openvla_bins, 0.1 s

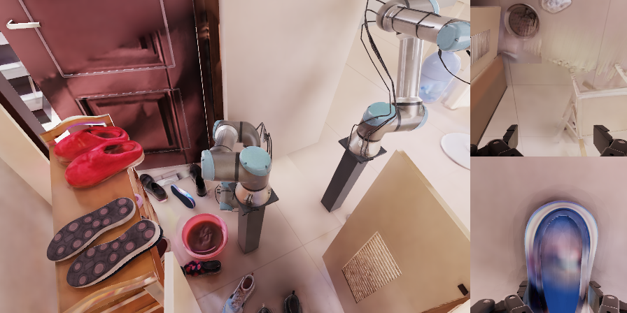R -47 251 1755, -2 35 94, -100 3 -3, 69. L 838 -75 762, 20 90 39, 90 -33 29, 88. Camera 1522, 0 -65 -76

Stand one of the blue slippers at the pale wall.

128 128 128 128 128 128 85 128 128 128 128 128 128 255
